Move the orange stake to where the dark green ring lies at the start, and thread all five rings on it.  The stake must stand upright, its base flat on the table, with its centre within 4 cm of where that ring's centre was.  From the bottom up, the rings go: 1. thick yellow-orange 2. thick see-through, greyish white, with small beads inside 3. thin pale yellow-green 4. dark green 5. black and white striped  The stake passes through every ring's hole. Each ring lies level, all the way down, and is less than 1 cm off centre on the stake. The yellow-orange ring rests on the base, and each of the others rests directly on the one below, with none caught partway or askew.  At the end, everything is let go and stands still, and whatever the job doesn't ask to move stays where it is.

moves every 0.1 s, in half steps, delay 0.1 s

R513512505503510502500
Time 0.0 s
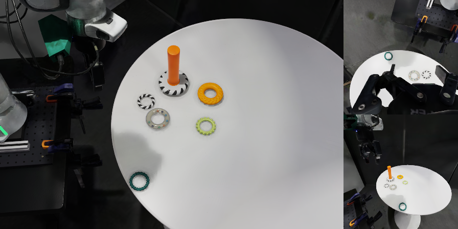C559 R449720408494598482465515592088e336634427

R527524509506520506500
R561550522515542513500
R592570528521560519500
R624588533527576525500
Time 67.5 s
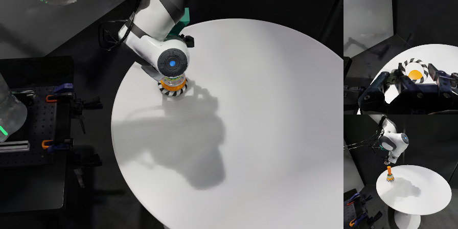C559 R498744465496564576600498507061e399638426

R523538504
R520518502
R517504503
R514496504
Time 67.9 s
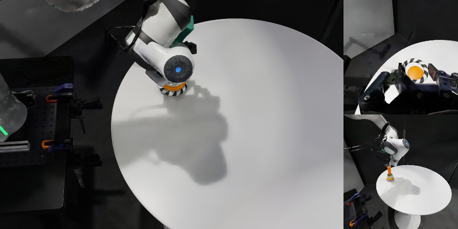C559 R499750465494565576600501507061e404640426

R514494504
R510496503
R508498502
R506498501
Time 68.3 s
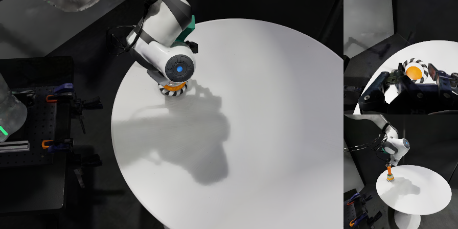C559 R500750465495565576600500507061e404641426

R506498501
R506498501
R506500501
R506500501
R505500503
R503500502
R503500502
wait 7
R498510499
R498522499
R497534498
R498544496
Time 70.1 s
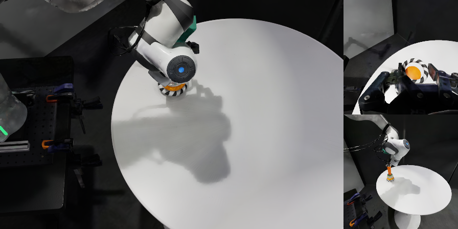C559 R501751466494564576600501507061e406642426

R500552496
R501556494
R502572497
R502584497
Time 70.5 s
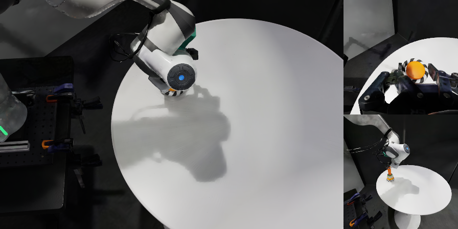C559 R500758465493564577600502507061e409644425

R503588499
R503584499
R504568500
R505554499
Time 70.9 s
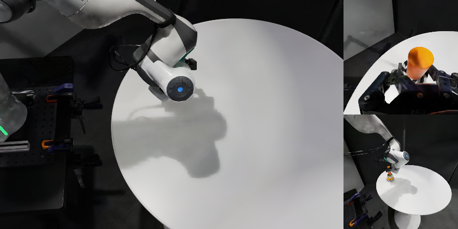C559 R500770465493564577600502507061e415648425

R507538500
R505530499
R504518500498500496528
R504510500498500496528
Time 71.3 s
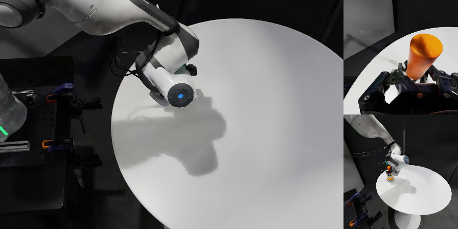C559 R500776465493564577600502507061e418651425

R504504500498500496528
R503502499499500495526
R503502499498500496518
R501504498498500496509
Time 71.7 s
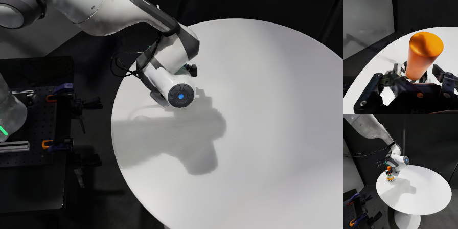C559 R500777465493564577600502507083e419652425

R501504498
R501504498
R501504498
R501504498
hold
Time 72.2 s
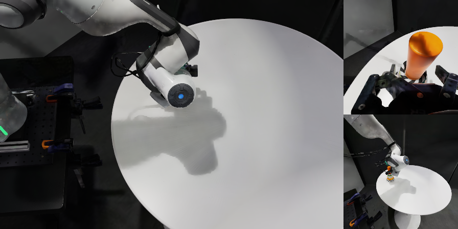C559 R501777465494564577600501507088e419652425

hold
R497502498
R496500500
R494500499
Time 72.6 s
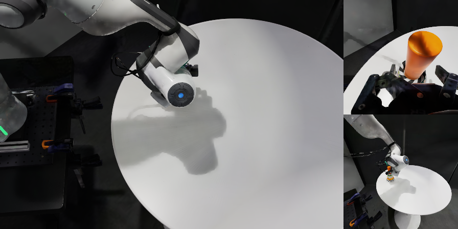C559 R501778465494565576600500507088e419652425

R494500499
R494500499
R496500500
R496500500
R496500500
R496498500
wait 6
R499484497
R499472497
R499460497
R499448497
R495450497
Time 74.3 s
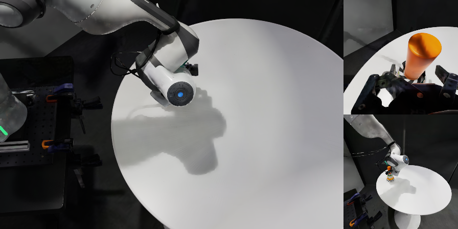C559 R502776465495565576600499507088e418651425

R490456497
R488468497501500505500
R486478496502500508500
R486486496502500508500
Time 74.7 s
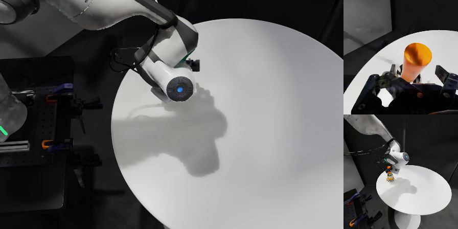C559 R503771465497565576600497507088e416649425

R486488496502500508500
R486488496500500507500
R488488497500500507500
R488488497500500507500
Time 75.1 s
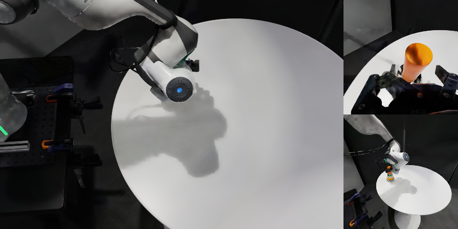C559 R502771465496565576600498507088e415649425

R489486498501500505500
R489486498501500505500
R489486498501500505500
R490486497501500505500
R490486497501500505500
R490488497501500505500
R490488497
R492490498
R492490498
R492490498
R492490498
R492490498
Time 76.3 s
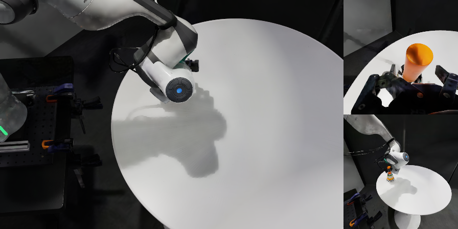C559 R502771465496564576600498507088e415649425

R492492498
R495494497
R495498497
R495500497
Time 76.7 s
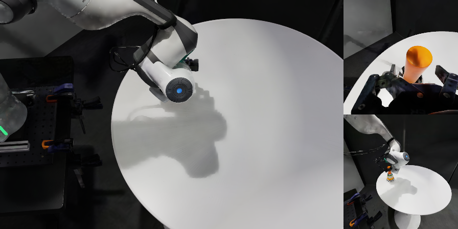C559 R501770465496564577600499506088e415648425

R495502497
R495502497
R498502496
hold
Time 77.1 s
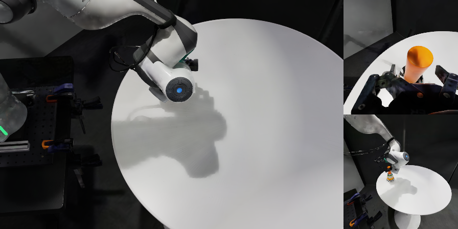C559 R501770465495564577600500506088e415648425

hold
hold
hold
R500500500500498500460
R500500500500498500460
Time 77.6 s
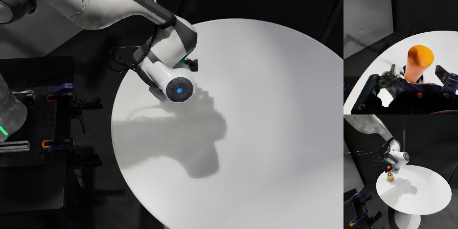C559 R501770465495564577600500507087e415648425

R502500501500500500460
R503500502500500500460
R504500500500500500460
R504500500500500500460
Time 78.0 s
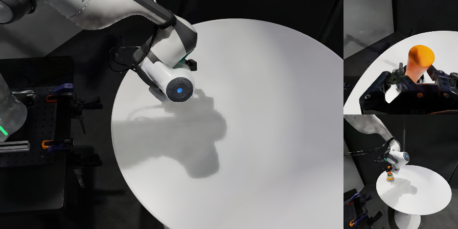C559 R500770465494564577600500507053e415648425

R504500500500500500460
R503500502500500500461
R503500502500500500461
R503500502500500500461
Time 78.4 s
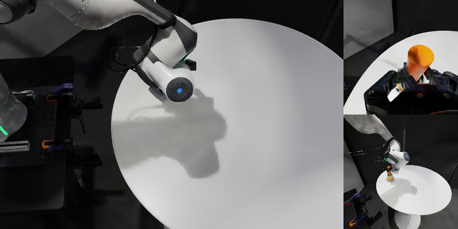C559 R500770465494564577600500507039e414648425

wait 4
R503480499
R504460498
R496444475
R491434451
R481448413
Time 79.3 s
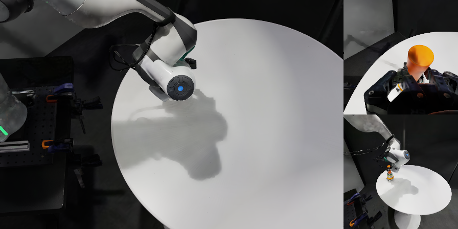C559 R500766463494564576600501507039e413647424

R471466382
R462484362
R457494358
R456496359
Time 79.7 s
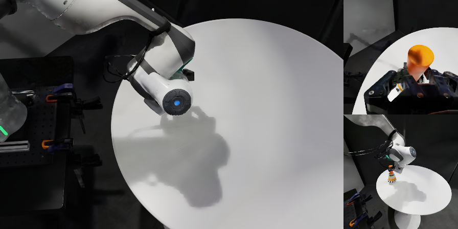C559 R497761446494565576600502506039e409644420

R459496363503498495490
R462496365503496495490
R467496365501496494490
R471496363501496494490
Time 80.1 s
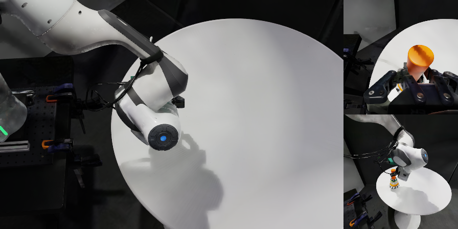C559 R489761423494565576600503505039e408644414

R476500361504496493490
R477504360504494493490
R481508357505494496490
R484512364503494495490
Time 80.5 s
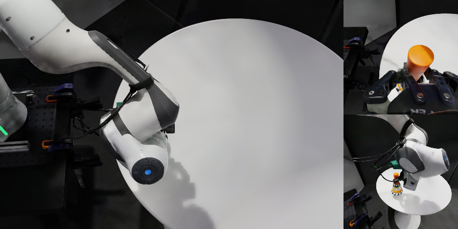C559 R483759402495565576600502504039e407645407

R488512373503494495490
R493514392503494495490
R496514410503492495490
R503520439503492495490
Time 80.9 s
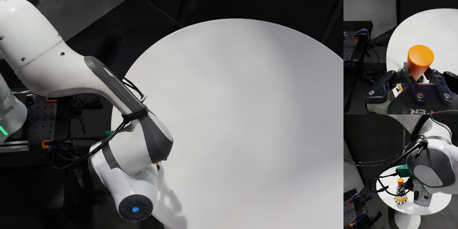C559 R478760383496565576600502504039e409649401

R509526461503492495490
R513524482503492495490
R512518491503492495490
R513512494503494495490
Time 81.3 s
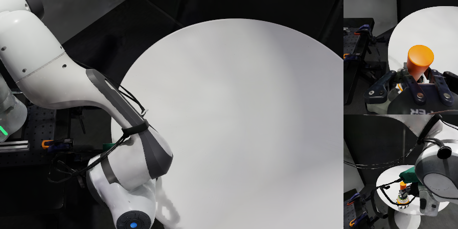C559 R477762377495565576600502504039e410652397

R512508495503494495490
R512506495503494495490
R512506495503494495490
R510508494503494495490
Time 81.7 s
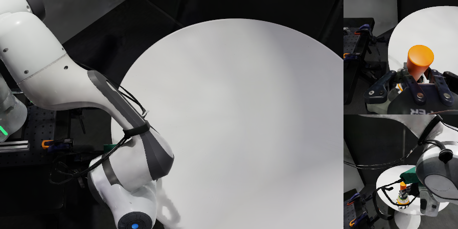C559 R477762377495565576600502505039e411653397

R510508494503494495490
R509508496503494495490
R510508494503494495490
R510508494503494495490
R510508494503494495490
R510508494503494495490
R510522494501496494490
R509534496
R507540495
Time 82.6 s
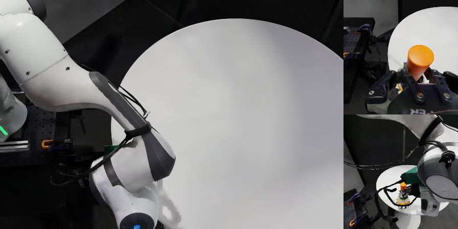C559 R478763377494564576600502506039e412653397

R510544494
R513540494
R515536495
R516526496500500493490
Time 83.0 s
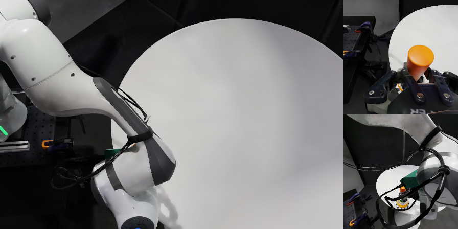C559 R476767377493564577600503507039e413655396

R519518495500500493490
R521512496500500493490
R521510496500500493490
R520508498500500493490
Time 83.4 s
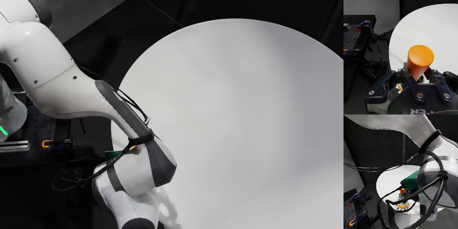C559 R476769377493564576600503507039e414656395

R517510498500500493490
R517510498501500494490
R517510498501500494490
R517510498501500494490
R517510498501500494490
R517508498501500494490
R514508499
R513506498
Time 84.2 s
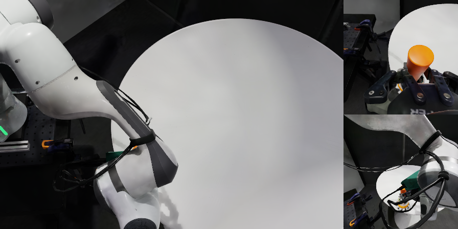C559 R477769377492564576600502508039e414657395

R510504499
R510502499
R510502499
R510502499
R510502499
R509502501
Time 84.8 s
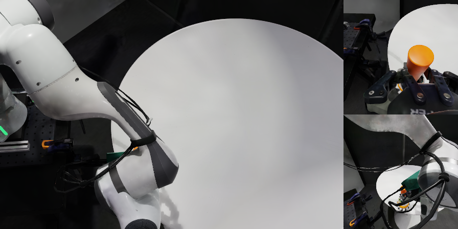C559 R478770377493564577600501508039e415657395

R505502499
hold
hold
hold
R502500501498500499540
